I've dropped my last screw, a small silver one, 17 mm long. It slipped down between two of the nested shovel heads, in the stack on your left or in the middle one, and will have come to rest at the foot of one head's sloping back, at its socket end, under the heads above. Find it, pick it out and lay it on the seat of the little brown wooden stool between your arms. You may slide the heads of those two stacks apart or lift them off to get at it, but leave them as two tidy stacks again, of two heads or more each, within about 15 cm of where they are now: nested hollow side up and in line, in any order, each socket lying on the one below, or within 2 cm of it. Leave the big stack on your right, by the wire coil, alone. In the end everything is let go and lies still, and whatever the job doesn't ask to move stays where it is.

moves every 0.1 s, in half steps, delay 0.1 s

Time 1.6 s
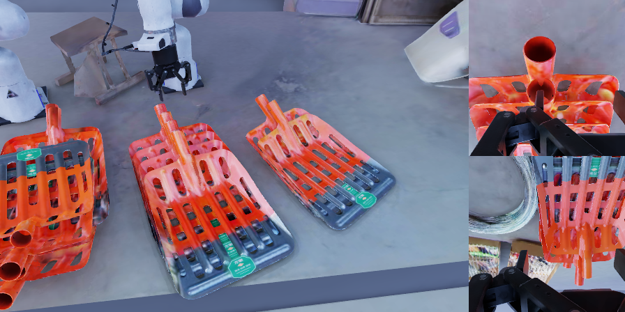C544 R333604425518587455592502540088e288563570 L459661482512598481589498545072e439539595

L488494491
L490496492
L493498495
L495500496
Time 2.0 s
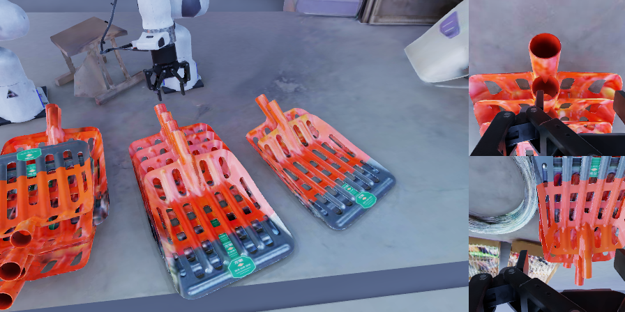C544 R333604425518587455592502540088e288563570 L458660481511597481589499545072e439539595

hold
hold
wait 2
L492522480507500505500
L483542460516500508500
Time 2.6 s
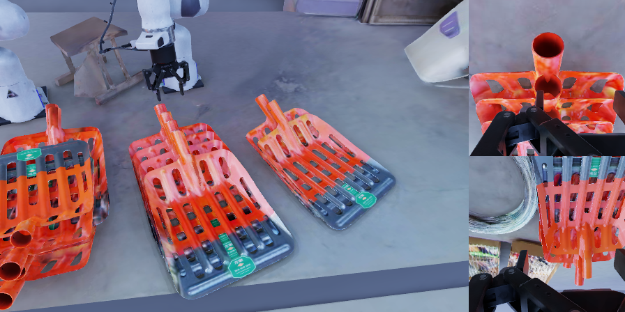C544 R333604425518587455592502540088e288563570 L457660480510597480589500546072e440538592

L480546455518500509500
L480568448522500510500
L485582448524500511500
L493582455522500510500
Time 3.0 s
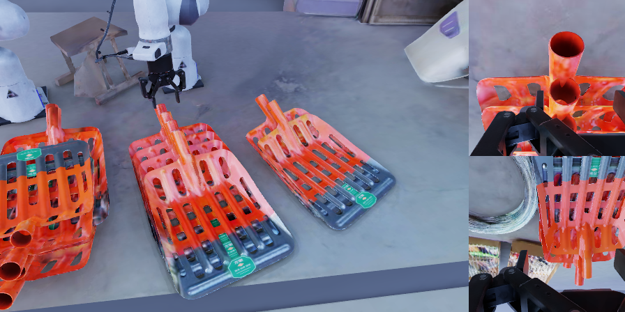C544 R333604425518587455592502540088e288563570 L453665476506599487589501546072e443536581

L503580467524500509500
L509574480528500510500
L513550488521502506460
L515528493514504503460
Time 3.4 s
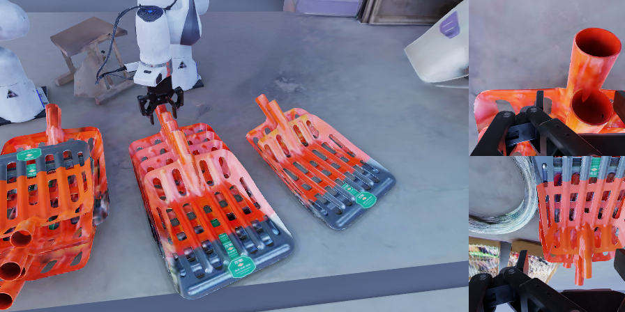C544 R333604425518587455592502540088e288563570 L451677472499600499588502548072e448535562

L518508496507506498460
L520498503503506497460
L511494500501506496461
L501494496501508498470
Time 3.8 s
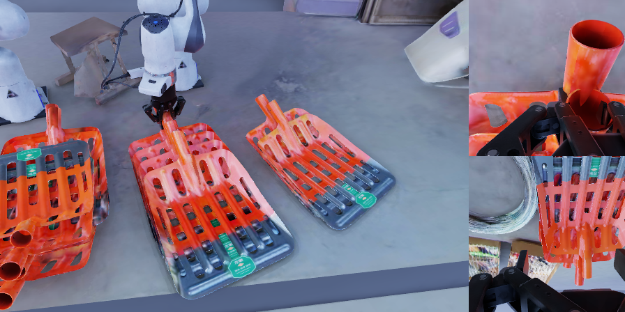C544 R333604425518587455592502540088e288563570 L453680472497600503587501549029e450536556

L501494496499506497472
L501496496501506498472
L503466492501504498472
L503436491
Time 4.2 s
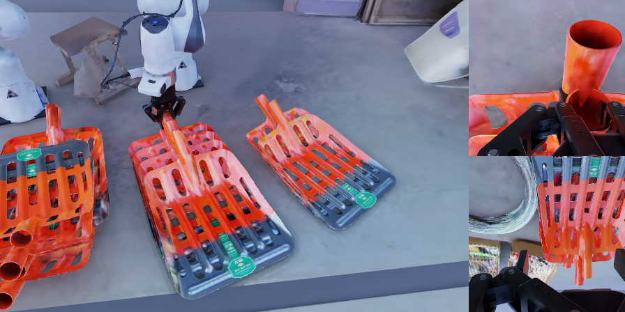C544 R333604425518587455592502540088e288563570 L453680472498600503588500547028e450536556

L517426466
L530420441
L537422426492502497490
L552434404491502497490
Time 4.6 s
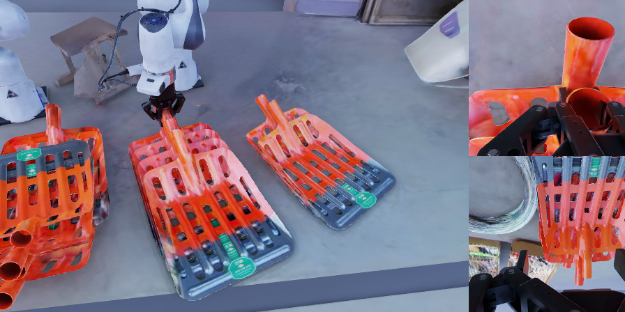C544 R333604425518587455592502540088e288563570 L453675470497600509589499546028e450536556

L567448386486502497490
L578462373486500497490
L586474363488500498490
L589480360490498498490
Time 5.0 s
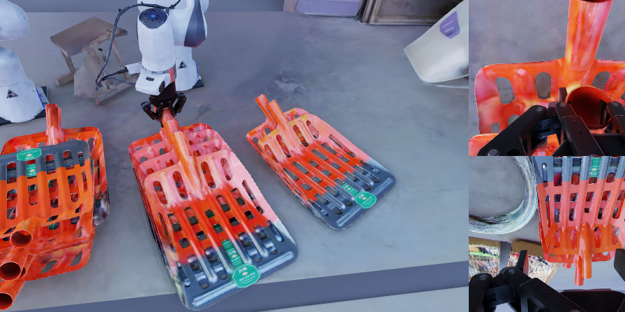C544 R333604425518587455592502540088e288563570 L456671462498600508589499545028e451537554

L500500500500500500490
L500500500500500500490
L500494506
L502488505
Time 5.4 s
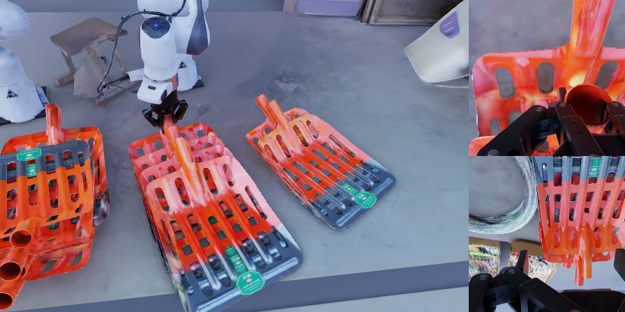C544 R333604425518587455592502540088e288563570 L456675459497599510589499545028e454538548

L504468501494498498490
L505450498492498497490
L523444472491498497490
L538438448489498496490
L547434434487498495490
